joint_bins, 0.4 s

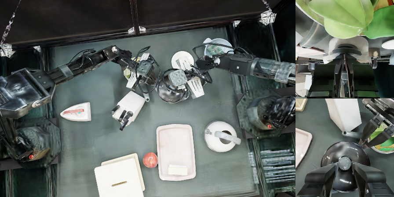R joints -38 -1 38 49 38 -87, 144 -114 98, -14 57 -81, 97 26 1, 26. L joints 36 36 1 -69 56 112, 176 -51 59, -48 -68 -56, 82 -57 -2, 0. Camera 12 0 820, 14 -1 -99, -13 -99 -1

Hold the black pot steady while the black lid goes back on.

129 130 130 129 125 127 0 128 128 128 128 128 128 0
